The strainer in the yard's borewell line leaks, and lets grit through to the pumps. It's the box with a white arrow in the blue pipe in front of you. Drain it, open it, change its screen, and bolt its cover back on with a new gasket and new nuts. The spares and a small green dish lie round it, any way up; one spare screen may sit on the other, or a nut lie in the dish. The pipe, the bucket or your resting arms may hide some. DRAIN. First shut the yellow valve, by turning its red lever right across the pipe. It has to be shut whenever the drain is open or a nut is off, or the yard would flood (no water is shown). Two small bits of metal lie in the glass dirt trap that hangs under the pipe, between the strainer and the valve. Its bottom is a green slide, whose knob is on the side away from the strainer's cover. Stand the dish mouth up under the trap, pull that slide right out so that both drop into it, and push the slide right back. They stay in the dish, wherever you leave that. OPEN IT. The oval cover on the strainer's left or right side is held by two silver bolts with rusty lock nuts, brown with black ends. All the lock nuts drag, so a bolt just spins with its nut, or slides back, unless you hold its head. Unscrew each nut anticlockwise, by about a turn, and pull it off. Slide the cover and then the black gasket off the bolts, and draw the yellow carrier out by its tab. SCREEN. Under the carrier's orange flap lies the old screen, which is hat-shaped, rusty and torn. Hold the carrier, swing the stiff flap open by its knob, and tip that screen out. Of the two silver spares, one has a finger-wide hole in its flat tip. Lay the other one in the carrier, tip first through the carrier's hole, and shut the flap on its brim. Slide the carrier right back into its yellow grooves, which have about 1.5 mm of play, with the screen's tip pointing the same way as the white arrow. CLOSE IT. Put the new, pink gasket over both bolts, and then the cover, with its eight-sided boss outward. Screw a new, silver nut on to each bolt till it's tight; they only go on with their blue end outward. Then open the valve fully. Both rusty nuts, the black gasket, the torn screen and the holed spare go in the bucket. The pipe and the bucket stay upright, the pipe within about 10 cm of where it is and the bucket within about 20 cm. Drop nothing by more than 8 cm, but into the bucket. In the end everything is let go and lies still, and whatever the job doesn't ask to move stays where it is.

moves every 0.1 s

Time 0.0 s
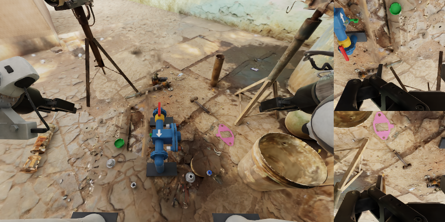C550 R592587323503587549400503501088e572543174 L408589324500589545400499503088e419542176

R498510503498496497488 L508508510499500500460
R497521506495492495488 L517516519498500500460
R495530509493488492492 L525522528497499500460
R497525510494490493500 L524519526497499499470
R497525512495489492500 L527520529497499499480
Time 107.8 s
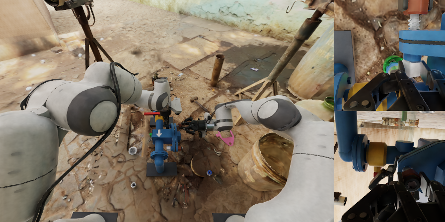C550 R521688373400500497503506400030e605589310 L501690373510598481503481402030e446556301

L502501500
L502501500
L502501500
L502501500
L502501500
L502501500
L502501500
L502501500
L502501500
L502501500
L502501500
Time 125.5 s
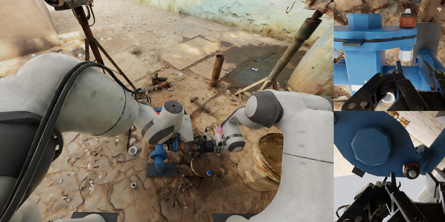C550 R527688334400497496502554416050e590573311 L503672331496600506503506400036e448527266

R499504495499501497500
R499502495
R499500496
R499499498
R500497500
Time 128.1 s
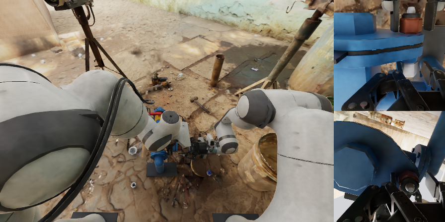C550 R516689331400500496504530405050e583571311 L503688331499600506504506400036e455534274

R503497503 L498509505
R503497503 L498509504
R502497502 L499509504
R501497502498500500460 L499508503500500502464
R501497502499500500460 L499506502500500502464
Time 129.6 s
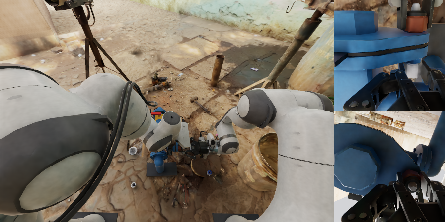C550 R517689332400501497503528404031e583571311 L502690332497600507503507400030e457536274

R504499499516500501490 L501502500
R504499499535499502490 L501502500
R504499499551499502490 L501502500
R504499499562499502490 L501502500
R504499498566499502490 L501502500
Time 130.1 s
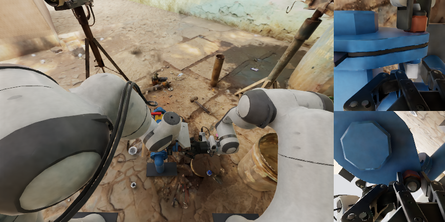C550 R517689332400501498502571429031e583571311 L502690332497600507503507400030e457536274

R503499498568498502490 L501502500
R503500497569498502490 L501502500
R503500497569498502490 L501502500
R503500497570498502490 L501502500
R502501497570498502490 L501502500
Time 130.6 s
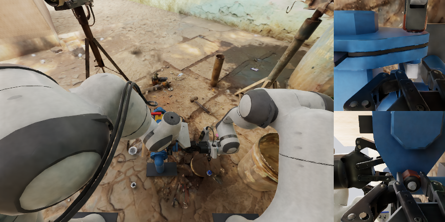C550 R518688333400500498500600509031e584570311 L502690332497600507503507400030e457536274

R502501497570498502490e519501498 L501502500
R502502497569498501490e520502498 L501502500
R502502497569498501490 L501502500
R501503497569498501490 L501502500
R501503498569498501490 L501502500
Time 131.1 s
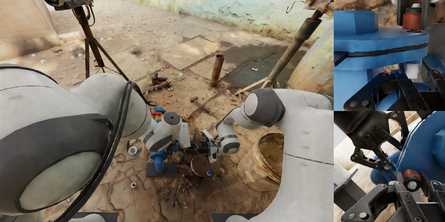C550 R518688332400500498498557582031e587570310 L502690332497600507503507400030e457536274

R503503498557498500490 L501501500
R505504499545498500490 L501502500
R505504499549499500490 L501502500
R505504499559499501490 L501501500
R505504499567499501490 L501501500
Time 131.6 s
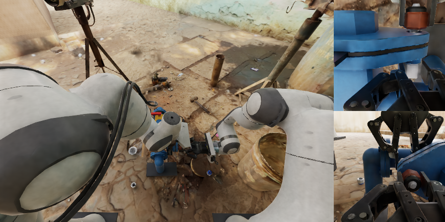C550 R518688332400500498498499600031e589570310 L502690332497600507503507400030e457536274

R504504500570499501490 L501502500
R504504500572499501490 L501501500
R504504501572499501490e523504496 L501501500
R504504501573499501490e524504496 L501501501
R503503501573499502490 L501501501
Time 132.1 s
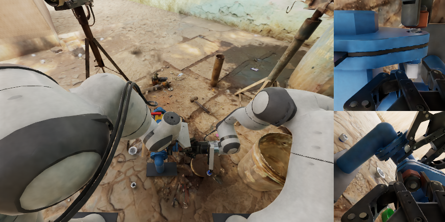C550 R519688331400501497498415553031e593570309 L502690332497600507503507400030e457536274

R503503502573499502490 L501501501
R503503502573499502490 L501501501
R502502502574499503490 L501501501
R502502502574499503490 L501501501
R502501502574499503490 L501501501
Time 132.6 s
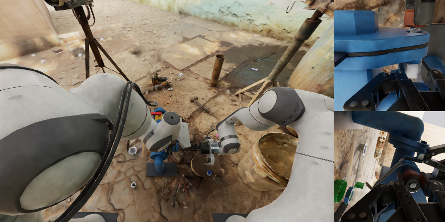C550 R519689331400502497499407464031e597571308 L502690332497600507503507400030e457536274

R502501502574499503490 L501501501
R501501502574499503490 L501501501
R501500502574499503490 L501501501
R503500502553499503490 L501501501
R506500501532499502490e528508492 L501501501
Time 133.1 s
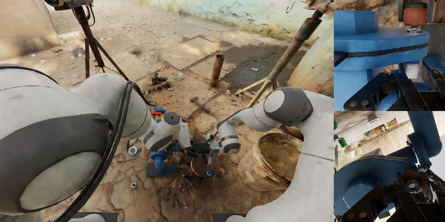C550 R520689332400502498501459409031e601571307 L502690332497600507503507400030e457536274

R508499501516499502490e528508492 L501501501
R510499501509499502490 L501501501
R510499501506500502490 L501501500
R507500501505500502490 L501501500
R503501501504499501490
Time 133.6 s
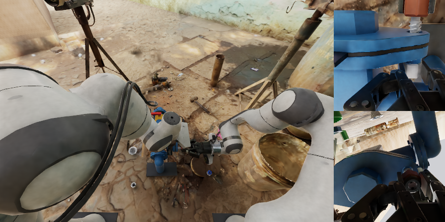C550 R522688332400502498501469405031e606572305 L502690332497600507503507400030e457536274

R500501500504499501490
R499501501504499501490
R499501501504499501490
R499502500503499501490
R499502500
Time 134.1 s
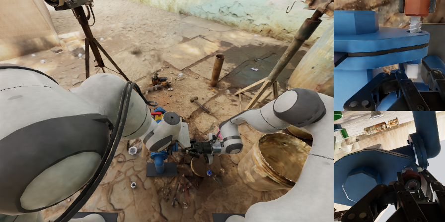C550 R522688332400501498502472404031e607572305 L502690332497600507503507400030e457536274

R499502500
R499502500
R499502500
R499502500
R500502500
